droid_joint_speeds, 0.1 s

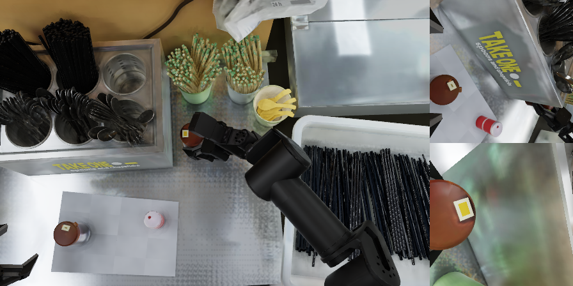R joints -38 -29 49 -84 -18 37 38, 523 -47 98, 28 65 -71, 92 -39 0, 57. L joints 76 56 49 -133 43 16 -27, 289 329 201, 55 -53 -64, -69 -72 0, 88. Camera 273 -88 1159, 22 -1 -98, -6 -100 0

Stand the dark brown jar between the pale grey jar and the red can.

[0.49, -0.16, -0.27, -0.55, 0.39, -0.27, 0.31, 0.61, 0.00, 0.00, 0.00, 0.00, 0.00, 0.00, 0.00, 0.18]
